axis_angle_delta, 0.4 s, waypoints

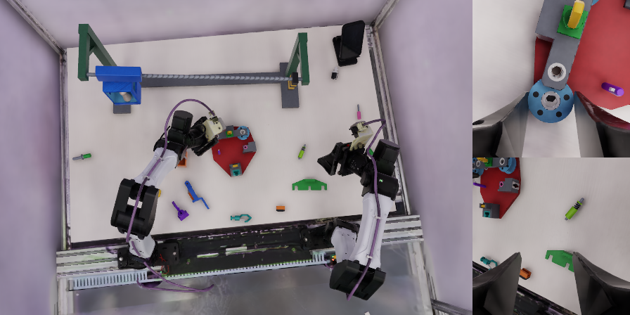R 240 -291 184, 62 48 -62, 18 -86 -48, 57. L 373 73 33, 27 -66 -70, -93 -37 -1, 46. Camera 40 21 1391, 19 -3 -98, -10 -99 1

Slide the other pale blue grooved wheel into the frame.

right position: 0.0 0.0 0.0; gripper: 5.6
left position: 0.5 -1.8 0.0; rotation: -0.64 -0.40 -0.66 2.9; gripper: 4.3
